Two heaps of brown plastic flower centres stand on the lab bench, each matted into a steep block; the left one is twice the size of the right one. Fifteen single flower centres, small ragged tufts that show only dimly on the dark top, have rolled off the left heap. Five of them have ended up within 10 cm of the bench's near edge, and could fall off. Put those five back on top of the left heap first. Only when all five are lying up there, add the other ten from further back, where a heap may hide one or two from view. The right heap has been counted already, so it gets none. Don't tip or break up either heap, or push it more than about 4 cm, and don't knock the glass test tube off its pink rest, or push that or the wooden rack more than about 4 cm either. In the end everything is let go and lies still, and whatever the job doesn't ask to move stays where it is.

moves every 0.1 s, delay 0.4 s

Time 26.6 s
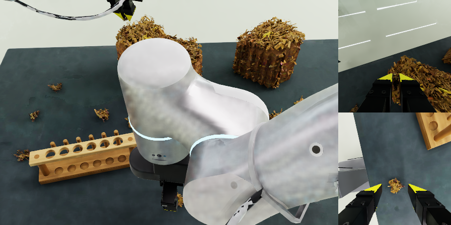C549 R500667335498600501515500599054e585527290 L471628446512593534594500467010e410550313

R502503501500501499460 L500502499500500500516
R501502501500501499476
R501502501500500499476 L498492498
R501502501500500500476 L495483496500501500500
R501490503 L482472483500506500500
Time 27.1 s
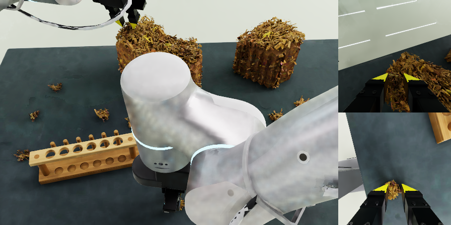C549 R501672334499600500515500599025e583528292 L472632446512593534594500467030e410550313

R501477505500501500490 L470466471500510500500
R496456521501505501490 L454471458500512500525
R491441537502507503490 L445478452500514500525
R486438553504510505490 L440494447499513500514
R487442561504512505490 L439506447499512499500
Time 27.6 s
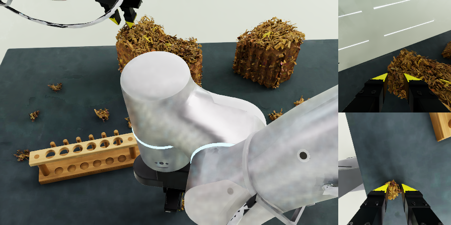C549 R503670334501600499516501599025e585528291 L467626440514594531591500458030e403545308

R489448564503512504490 L440517446499511499500
R490451567503512504490 L440524447499510499500
R491455569503513504490 L441527447499509499500
R492458570502513504490 L441528447498508499500
R493464572502513504490 L443529446498508499500
